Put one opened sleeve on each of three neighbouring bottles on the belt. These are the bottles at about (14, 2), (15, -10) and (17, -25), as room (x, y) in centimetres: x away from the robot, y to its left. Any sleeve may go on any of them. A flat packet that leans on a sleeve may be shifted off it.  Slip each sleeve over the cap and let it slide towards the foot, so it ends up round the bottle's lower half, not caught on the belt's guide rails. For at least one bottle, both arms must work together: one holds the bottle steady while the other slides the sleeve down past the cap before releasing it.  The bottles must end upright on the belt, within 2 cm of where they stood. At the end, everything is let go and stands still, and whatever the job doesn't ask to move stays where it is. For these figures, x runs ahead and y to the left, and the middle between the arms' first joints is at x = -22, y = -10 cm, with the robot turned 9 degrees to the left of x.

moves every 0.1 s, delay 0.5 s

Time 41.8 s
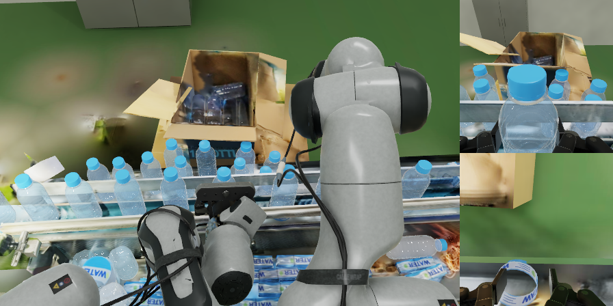C553 R597738443500599489600501505056e555605360 L499699379496549587600500504062e487611233

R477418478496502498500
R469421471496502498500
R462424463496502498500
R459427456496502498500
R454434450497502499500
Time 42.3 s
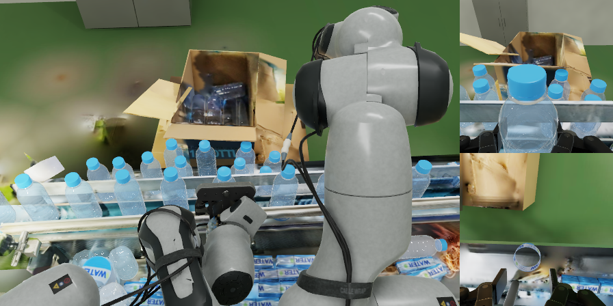C553 R595707447499599489600502507056e554591352 L499699379496549587600500504059e487611233

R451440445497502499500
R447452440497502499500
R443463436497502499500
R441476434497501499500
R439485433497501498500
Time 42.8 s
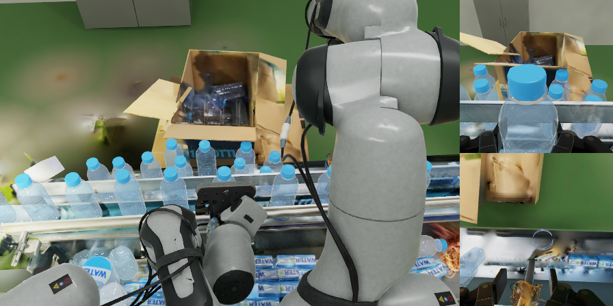C553 R583682442500599488600501507056e551578340 L499699379495550587600500505059e487611233

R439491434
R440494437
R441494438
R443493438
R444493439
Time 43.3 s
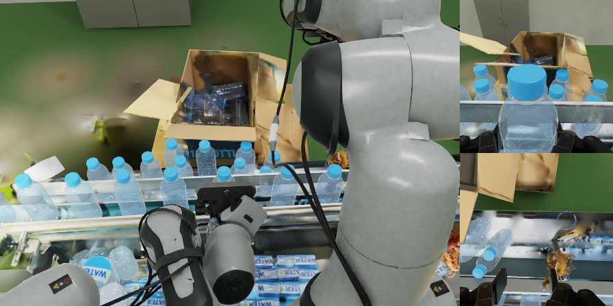C553 R561671426499599486600502506056e548566323 L499699379495550587600500505059e487611233

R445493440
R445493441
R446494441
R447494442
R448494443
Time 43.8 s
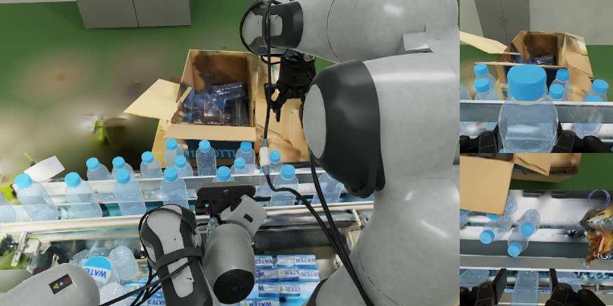C553 R537672409499599485600502506056e548560309 L499699379495550586600500506059e487610233

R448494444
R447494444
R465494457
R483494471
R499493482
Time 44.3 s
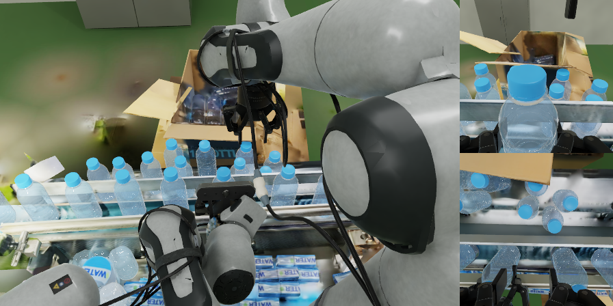C553 R513672391500599484600501507056e549557298 L499698379495550586600500506059e487610233

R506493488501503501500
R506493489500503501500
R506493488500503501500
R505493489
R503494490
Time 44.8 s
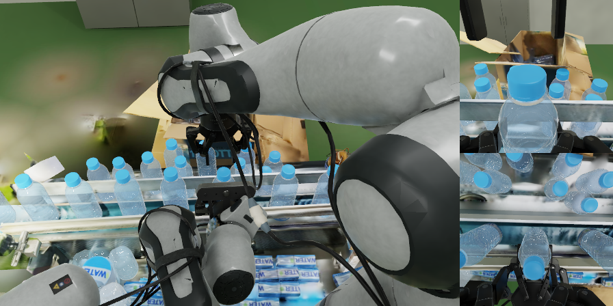C553 R498672380502599486600499508056e549556292 L499699379495550586600500505059e487610233

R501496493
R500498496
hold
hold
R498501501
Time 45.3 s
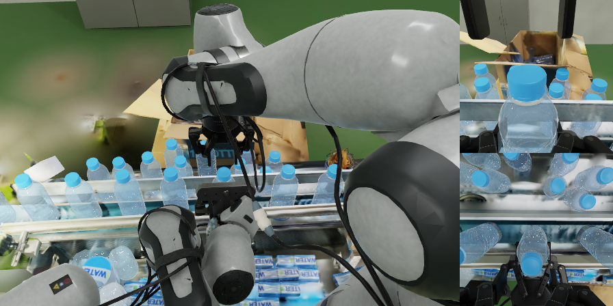C553 R500671378500599486600500505056e551556290 L499699379495550586600500505059e487610233

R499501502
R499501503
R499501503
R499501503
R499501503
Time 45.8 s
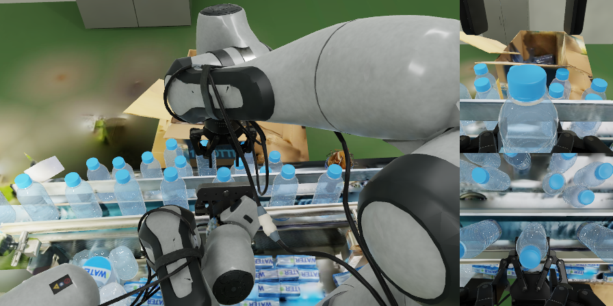C553 R500670376500599486600501505056e552556288 L499699379495550586600500505059e487610233

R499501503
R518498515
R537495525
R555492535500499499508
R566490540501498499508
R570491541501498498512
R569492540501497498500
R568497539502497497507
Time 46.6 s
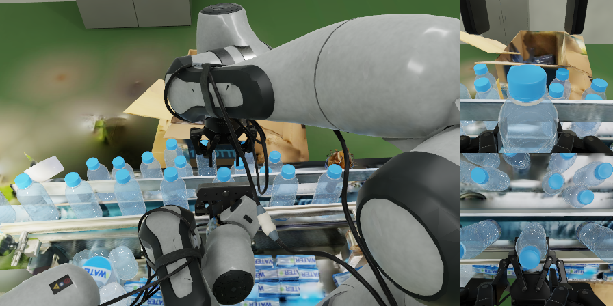C553 R502670378499599485600501504056e553556289 L499698379495550586600500505059e487610233

R568501539502497497500
R568507538503497497506
R568511538504497497500
R568516539506496497506
R568520539507496497500
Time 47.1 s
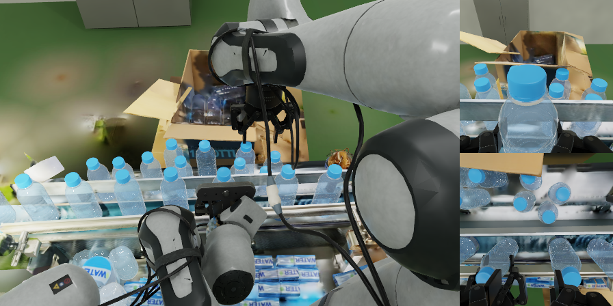C553 R526666393498599486600503502068e554557293 L499698379495550586600500505059e487610233

R568522539507496497505
R567522538507497498500
R566521538507497498505
R564521539507498499500
R563521539507498500505
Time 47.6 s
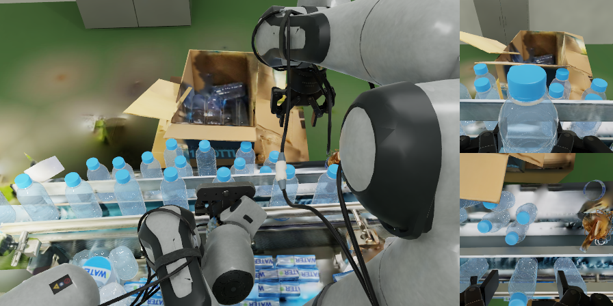C553 R549670406498600491600502503077e553558301 L499698379496550586600500505059e487610233

R563522540507498500500
R546516530505498500500
R528510519503498499500
R511504511502497499500
R502500507502497500500
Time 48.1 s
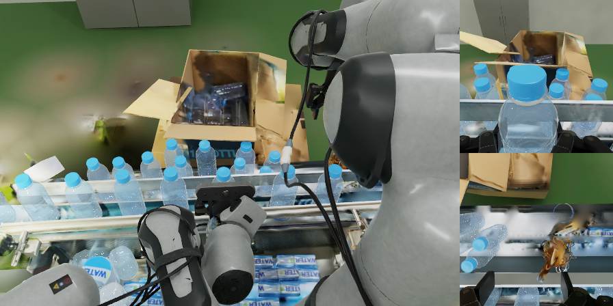C553 R573677419500600499600500503082e553561312 L499699379496550586600500505059e487610233

R500498505503497501500
R501499504503498501500
R501499502
hold
hold
